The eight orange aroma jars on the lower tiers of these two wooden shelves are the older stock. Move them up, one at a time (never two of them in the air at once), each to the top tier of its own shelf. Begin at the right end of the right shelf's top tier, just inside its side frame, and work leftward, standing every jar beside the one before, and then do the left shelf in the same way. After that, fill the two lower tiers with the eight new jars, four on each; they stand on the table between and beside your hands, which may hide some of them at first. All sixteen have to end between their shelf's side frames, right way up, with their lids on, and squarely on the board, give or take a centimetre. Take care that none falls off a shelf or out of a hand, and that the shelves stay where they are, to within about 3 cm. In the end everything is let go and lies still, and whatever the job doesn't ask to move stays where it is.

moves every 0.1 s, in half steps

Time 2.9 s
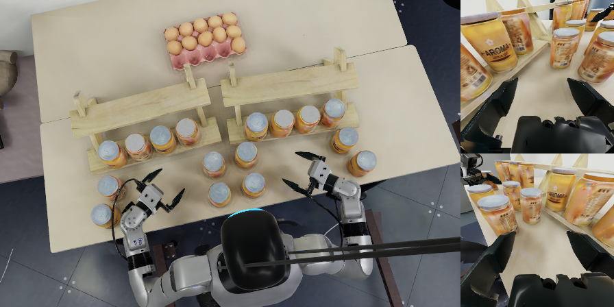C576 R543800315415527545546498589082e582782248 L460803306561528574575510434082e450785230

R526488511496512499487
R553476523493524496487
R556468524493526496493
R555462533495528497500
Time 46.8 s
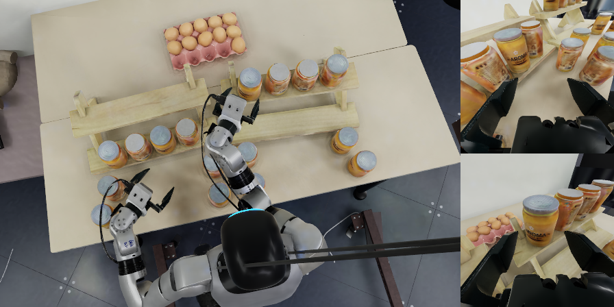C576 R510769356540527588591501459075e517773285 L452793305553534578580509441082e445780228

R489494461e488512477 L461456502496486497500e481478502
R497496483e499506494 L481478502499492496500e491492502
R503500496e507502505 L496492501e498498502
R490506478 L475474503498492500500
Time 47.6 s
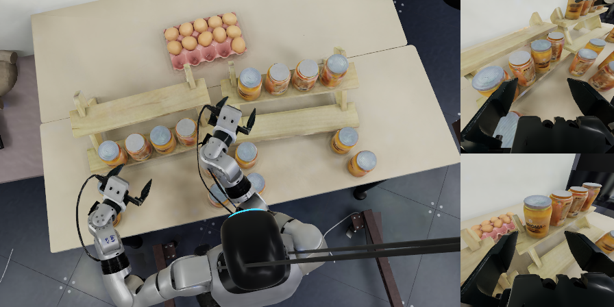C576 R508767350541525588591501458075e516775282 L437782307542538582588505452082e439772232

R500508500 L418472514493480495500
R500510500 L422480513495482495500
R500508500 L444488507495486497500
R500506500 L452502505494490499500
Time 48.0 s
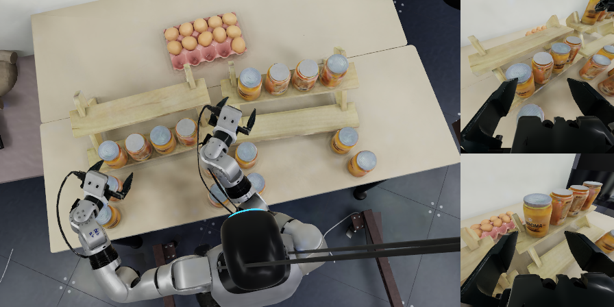C576 R508768350541526588591501458075e516775282 L426778310536539585592501460082e436768236

L458508504496492499500
L458512506498492500500
L465510503498494500500
L469506502
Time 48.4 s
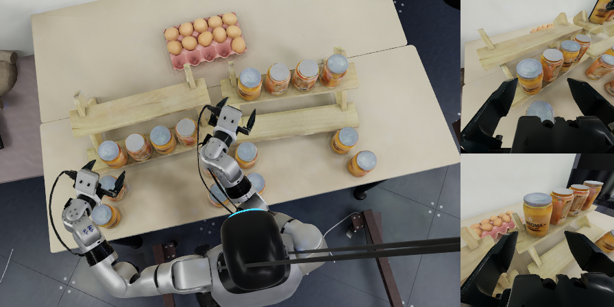C576 R508768350541526588591501458075e516775282 L420780311534540585593499464082e435767239

L473504501
L477504502498496502500
L479502502
L479502502
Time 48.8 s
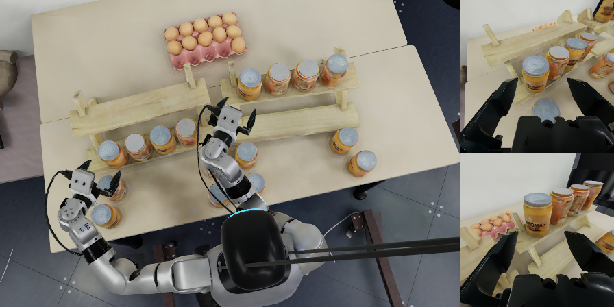C576 R508768350541526588591501458075e516775282 L417782311533541585594499465082e435766241

L479502502
L485500501
L490498500
L494496499
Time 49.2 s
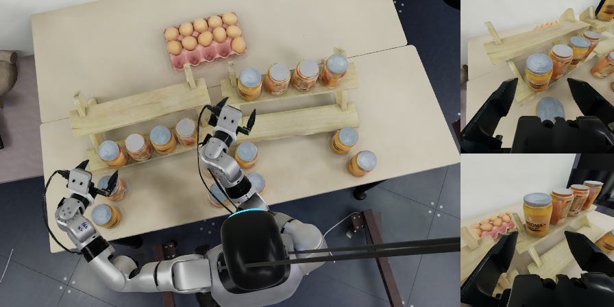C576 R508768350541526588591501458075e516775282 L415783311532541585594499465082e435766242

L496494499
L496492499
L496492501
L496494501
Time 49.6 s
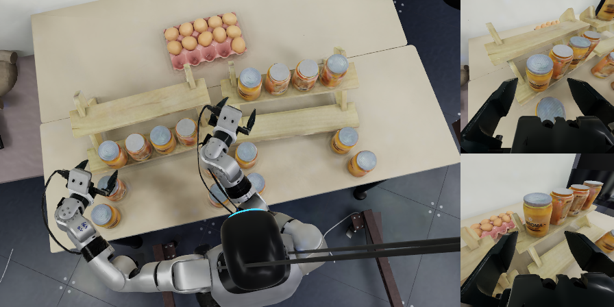C576 R508768350541526588591501458075e516775282 L415782311532541585594499465082e435766242

L496496499
hold
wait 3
L505518524500498500492
L511536545500496500492
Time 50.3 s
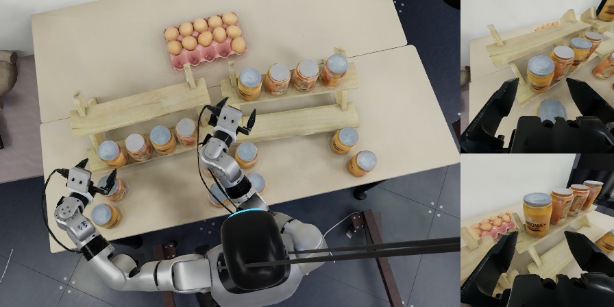C576 R508768350541526588591501458075e516775282 L415782312532541586594500465079e435766243

L516548554498498500495
L517554548
L513544537
L513536529
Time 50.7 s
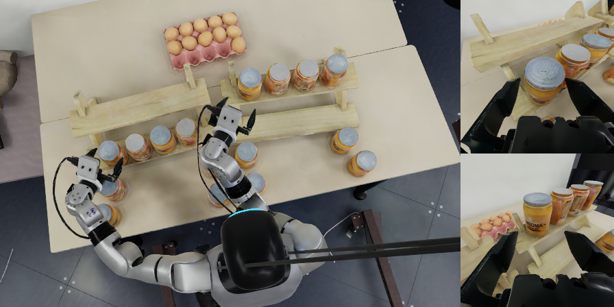C576 R508768350541526588591501458075e516775282 L418789322531541586594500466074e437769251

L509524518
L508516512
L505508507500500500460
L507504505500502500460
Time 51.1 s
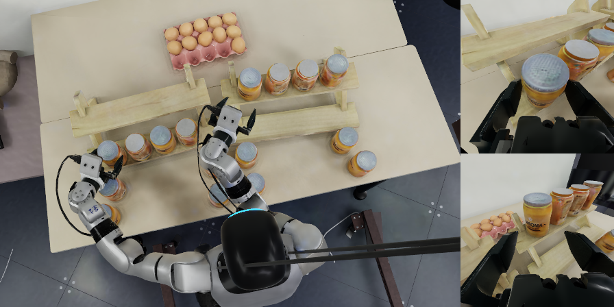C576 R508768350541526588591501458075e516775282 L418792323531542586594500467064e437770253

L505502505500500500460
L505502505500500500460
L505502505500502500460
L505478503
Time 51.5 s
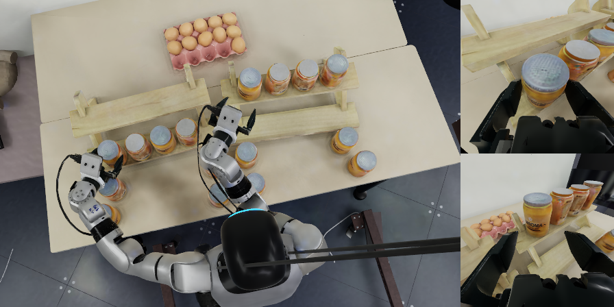C576 R508768350541526588591501458075e516775282 L418792324530542586594500467064e437769253

L505454503
L506416501
L504388503
L505374503507500497490
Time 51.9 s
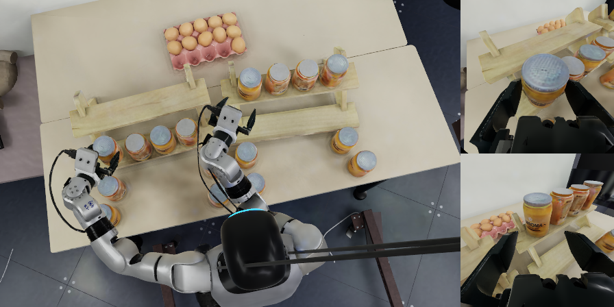C576 R508768350541526588591501458075e516775282 L418782323530545584594501467064e435765252

L506378501507500497490
L506422499
L504464499
L506492499
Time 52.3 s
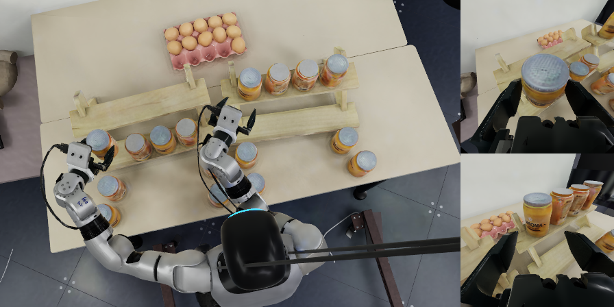C576 R508768350541526588591501458075e516775282 L418768324529543585595500468064e434758254

L504488501
L504488501
L504488501
L502488500
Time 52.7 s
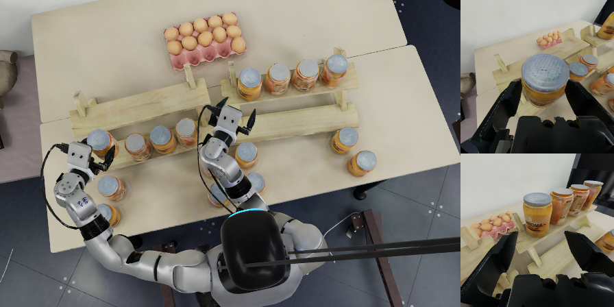C576 R508768350541526588591501458075e516775282 L418767324530543585594500467064e434758254

L500490500
L500494500
hold
hold
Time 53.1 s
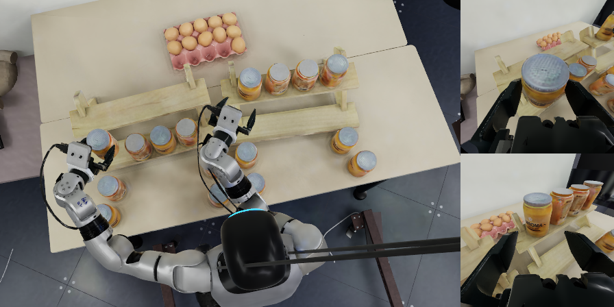C576 R508768350541526588591501458075e516775282 L418767324530542586594500467064e434758254

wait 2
L526476522500502500490
L553454541500504498490
L569466551
L570500549492504498490
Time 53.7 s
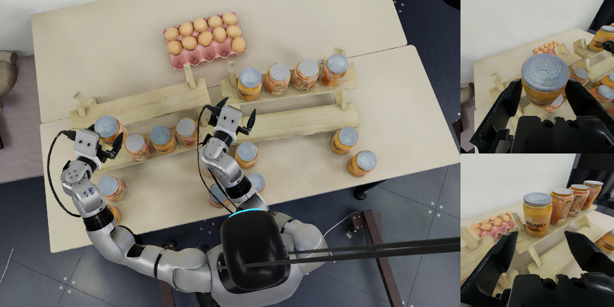C576 R508768350541526588591501458075e516775282 L427758331532539586593501464064e435756259

L566514548492504498490
L564512549494504501490
L564514549
L562518549495502503490
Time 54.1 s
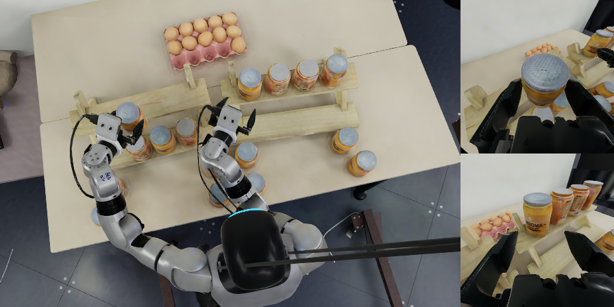C576 R508768350541526588591501458075e516775282 L440759340536540584592499461064e439757267

L562520549
L559520551497502504490
L559518551
L559518551499502504490
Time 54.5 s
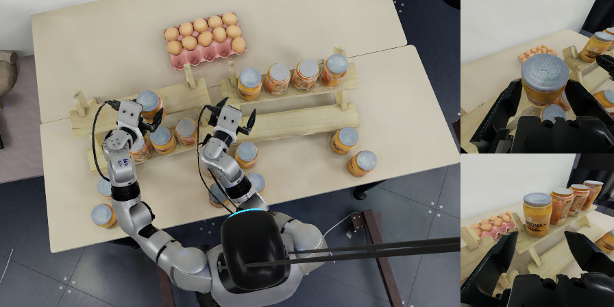C576 R508768350541526588591501458075e516775282 L450761347538540583591498459064e443758274

L559520551
L559520551499502504490
L558516548501502506490
L551516543501502506490
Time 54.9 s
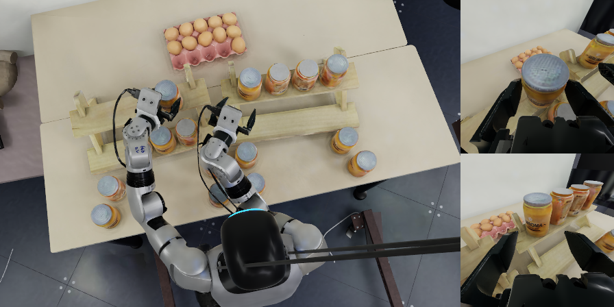C576 R508768350541526588591501458075e516775282 L461765356540541582590497457064e451759281

L542514535501502506490
L535510529501502506490
L530508524501502506490
L529506520501502506490
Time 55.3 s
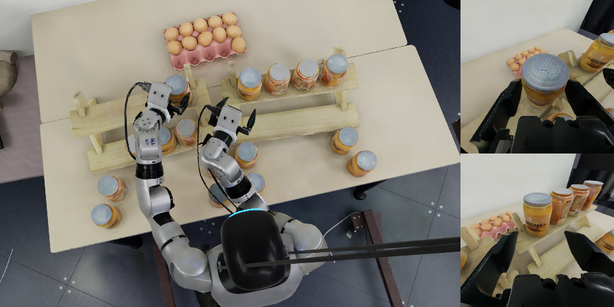C576 R508768350541526588591501458075e516775282 L466767361540541582590497457064e455758284

L520502514501500506490
L513504509503502507490
L509506504503502507490
L511506504503502505490
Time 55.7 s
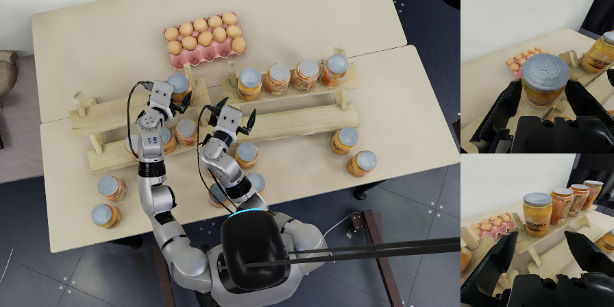C576 R508768350541526588591501458075e516775282 L467768362539541582591498458064e456758285

L512508502
L514508503
L508502502501502504520
L502500500499502504520
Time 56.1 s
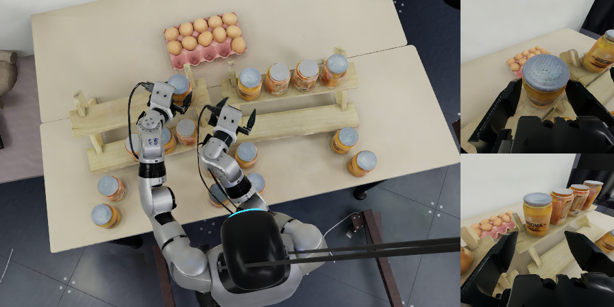C576 R508768350541526588591501458075e516775282 L467769362539540583591499458073e456759284

L502502500499502504516
L502506500
L508506502
L508508500
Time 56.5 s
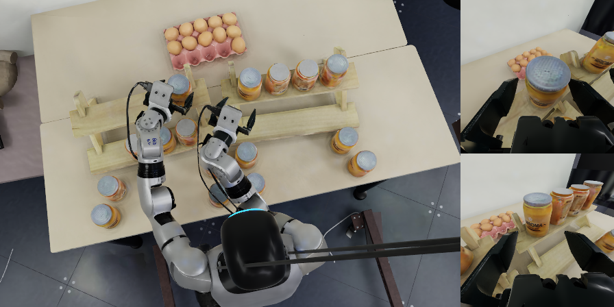C576 R508768350541526588591501458075e516775282 L466768362539540583591499458081e455759284

L506508499
L508508500
L506508499
L504506501
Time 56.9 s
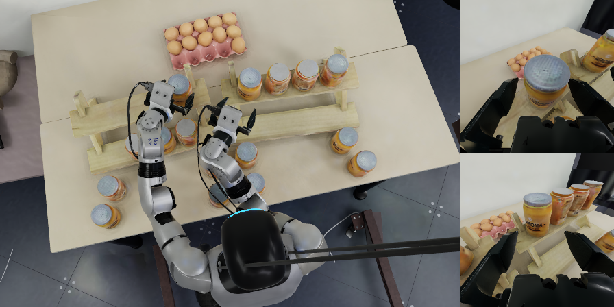C576 R508768350541526588591501458075e516775282 L467769362539541583591500458081e456759284

L504504501
hold
hold
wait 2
L487496473
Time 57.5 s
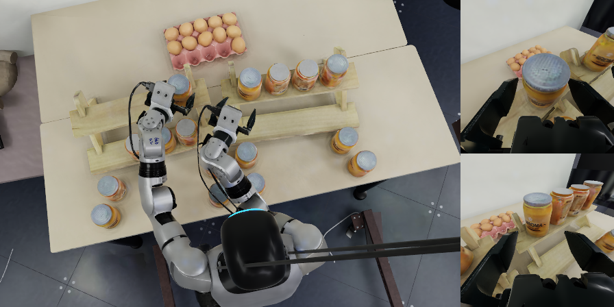C576 R508768350541526588591501458075e516775282 L467769361538542582590500457081e455760284

L474496446
L472492435
L474490436
L468494434
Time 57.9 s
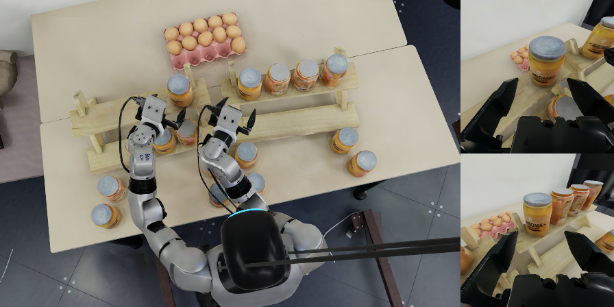C576 R508768350541526588591501458075e516775282 L460770351537543582591502458081e448765277

L467498438501504496500
L465502442501506496500
L456508444501506496500
L455510448502506498500
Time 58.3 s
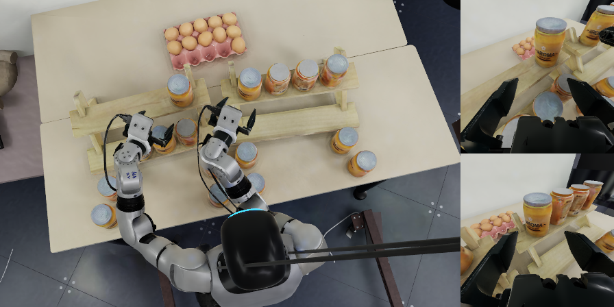C576 R508768350541526588591501458075e516775282 L453772341539544581590501457081e442767268

L455510450505506497500
L451512447505506497500
L453510452503504496500
L450508453504506499500
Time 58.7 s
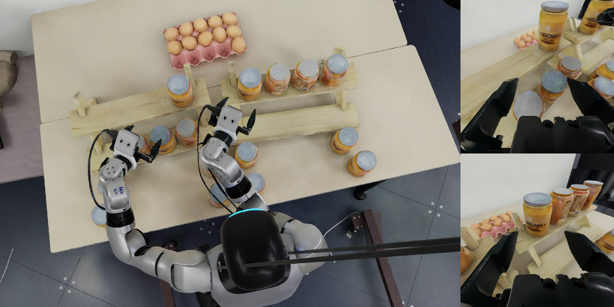C576 R508768350541526588591501458075e516775282 L444776332542543580588500453081e438769258

L448510453502504498500
L448512455502502498500
L465502471
L468502475
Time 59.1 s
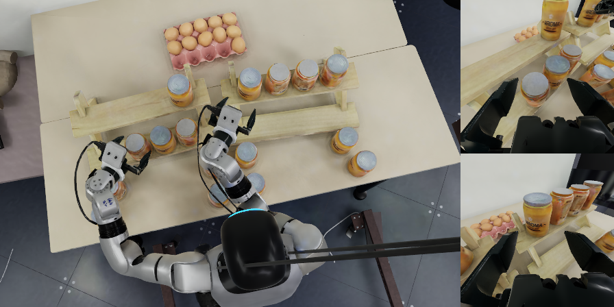C576 R508768350541526588591501458075e516775282 L438779325544543579587500451081e437769252

L469504473502500500500
L467506473
L470504478
L475502481
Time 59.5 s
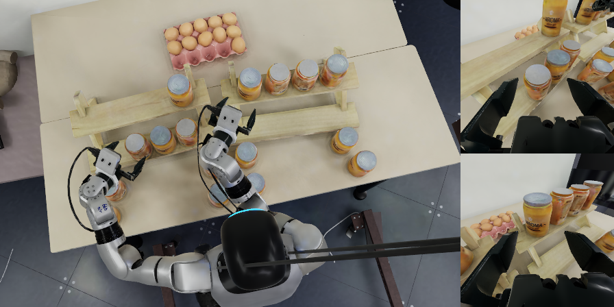C576 R508768350541526588591501458075e516775282 L434780322546542579587500450081e436769249

L477502481
L477502483
L477502483
L477504483500498500500
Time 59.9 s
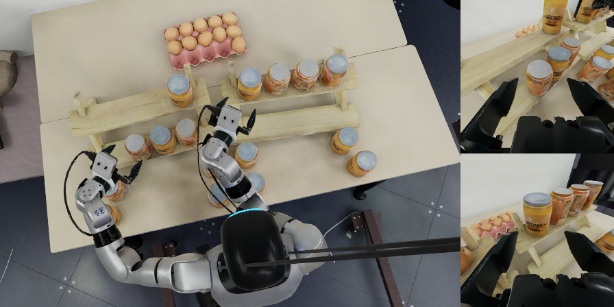C576 R508768350541526588591501458075e516775282 L432781320546541579586500450081e436769247

L480502486
L484500489
L487500491
L489500492
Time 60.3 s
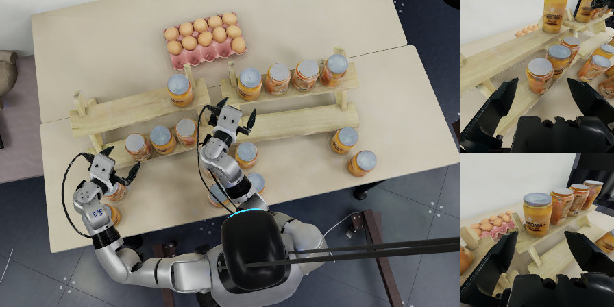C576 R508768350541526588591501458075e516775282 L431781319546541579586499449081e436769247

L489500494
L489500494
L493498496
L496500497
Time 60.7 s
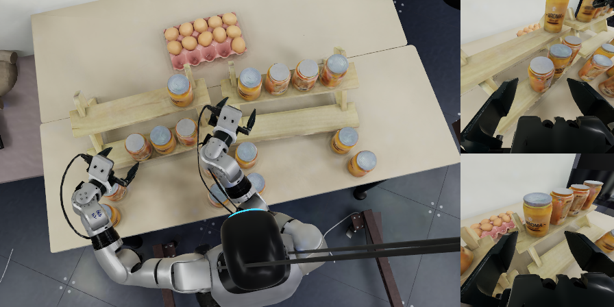C576 R508768350541526588591501458075e516775282 L430781318545541579587500450081e436769246

hold
hold
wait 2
L510518520
L522538541
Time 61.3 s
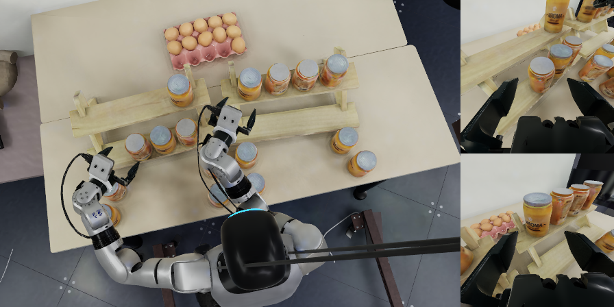C576 R508768350541526588591501458075e516775282 L431782320545540579587500451081e436769247

L520536535
L518538532
L521538537
L523536537
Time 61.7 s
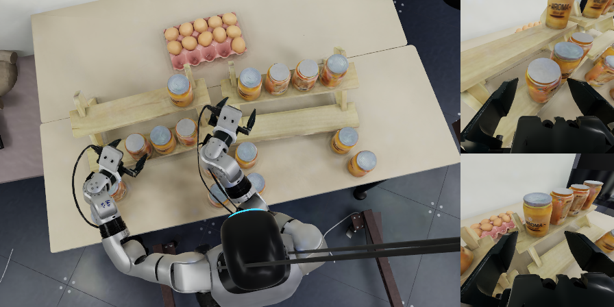C576 R508768350541526588591501458075e516775282 L435788326545541579587499451081e438772252

L517532528
L511520516
L508512512
L507504507500502500460
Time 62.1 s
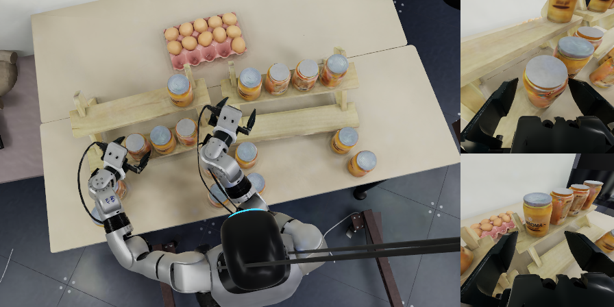C576 R508768350541526588591501458075e516775282 L436791329545542579587499451074e440774255

L507502505500502500460
L507502504500502500460
L505502503500502500460
L505502503500502500460
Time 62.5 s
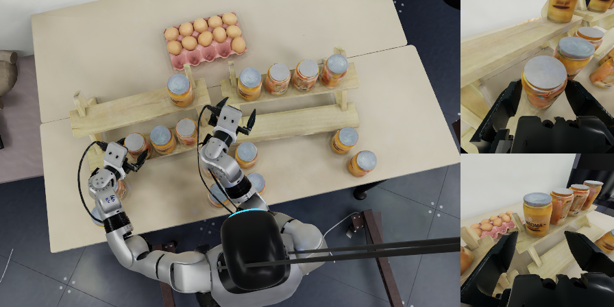C576 R508768350541526588591501458075e516775282 L436791329545542579587499451064e440773255

L505502503500502500460
L505478503
L504454501
L502416500
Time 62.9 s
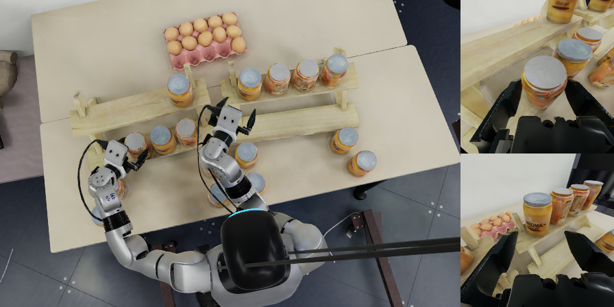C576 R508768350541526588591501458075e516775282 L436790329545544578587499451064e439773255

L502386502
L504374501507500497490
L505380497
L505424497
